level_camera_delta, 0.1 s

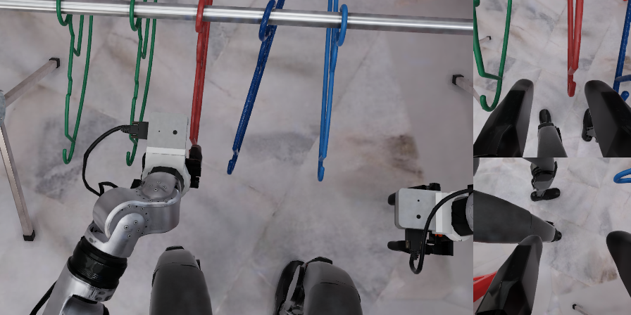R 222 938 99, -61 79 3, 7 2 100, 49. L -87 954 208, 6 79 60, 100 0 -10, 41. Camera 1706, 0 98 20, 100 0 0

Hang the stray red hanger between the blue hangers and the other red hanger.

R500500500500500500501 L510502500499501500499
